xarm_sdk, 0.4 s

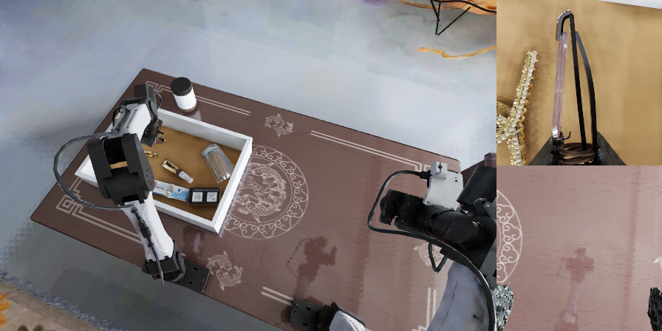R 273 -272 314, 48 0 -88, 1 -100 1, 94. L 380 505 53, 3 39 -92, 100 5 6, 21. Camera 41 12 828, 40 13 -91, 30 -95 0
right.set_servo_cartesian([273.0, -272.1, 313.6, 179.3, -28.5, 0.8])
right.set_gripper_position(850)
left.set_servo_cartesian([380.0, 504.6, 52.9, 176.5, -22.7, 94.4])
left.set_gripper_position(190)

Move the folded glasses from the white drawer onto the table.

right.set_servo_cartesian([273.0, -272.1, 313.7, 179.4, -28.6, 0.8])
left.set_servo_cartesian([330.9, 515.3, 155.2, 173.3, -24.2, 91.5])
left.set_gripper_position(158)
